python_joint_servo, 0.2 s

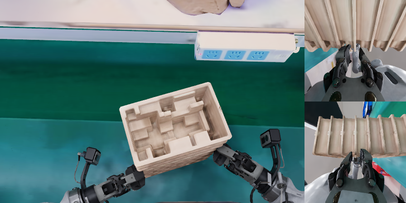R joints -111 -67 101 -119 25 2 54, 334 -147 278, 57 82 0, 0 0 -100, 21. L joints 118 -72 -88 -125 -14 -6 -52, 263 60 279, 46 -89 0, 0 0 100, 22. Camera 190 25 1034, 34 1 -94, 3 -100 0
right.servo_j([-1.936, -1.168, 1.770, -2.083, 0.430, 0.030, 0.935])
right.gripper.move(0.021)
left.servo_j([2.062, -1.265, -1.533, -2.174, -0.246, -0.104, -0.899])
left.gripper.move(0.022)

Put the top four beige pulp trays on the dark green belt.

right.servo_j([-1.914, -1.169, 1.755, -2.077, 0.422, 0.039, 0.926])
left.servo_j([2.046, -1.271, -1.520, -2.165, -0.238, -0.097, -0.893])
left.gripper.move(0.021)
